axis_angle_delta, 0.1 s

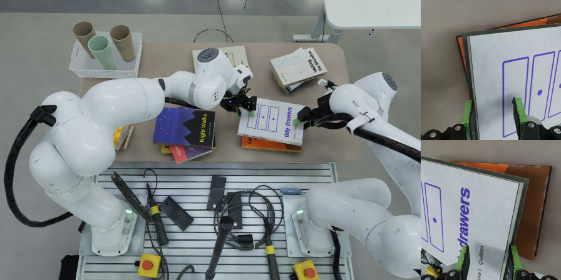R 304 -322 123, 4 53 -85, -5 -85 -53, 46. L 349 -118 122, -8 -42 -91, -17 -89 42, 45. Camera -215 16 1171, 40 0 -92, 0 -100 0

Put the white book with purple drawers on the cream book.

right position: 3.0 2.7 1.0; rotation: 0.51 0.26 0.82 1.8; gripper: 4.6
left position: 2.0 0.5 1.1; rotation: -0.73 0.21 0.66 2.2; gripper: 4.6
